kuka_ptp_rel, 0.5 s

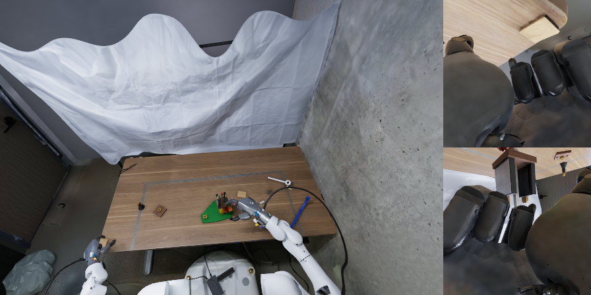R joints -84 -50 6 -125 -17 23 8, 399 -84 225, 14 64 -76, -93 -18 -32, 70, tips -79 -126 220, -79 -210 222, -31 -144 124, -10 -148 121, 4 -149 111. L joints 114 47 -34 -107 -7 16 13, 335 634 74, 51 -21 -83, 31 95 -4, 61, tips -59 127 229, -58 200 230, -23 143 133, -4 147 129, 11 154 118. Camera -90 -40 1311, 67 -1 -75, -6 -100 -3

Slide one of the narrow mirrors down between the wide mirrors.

R: GRIP(72.0)
L: PTP_REL {A1 -2.26, A2 1.39, A3 0.19, A4 4.32, A5 -0.12, A6 2.53, A7 -0.07}
L: GRIP(59.6)
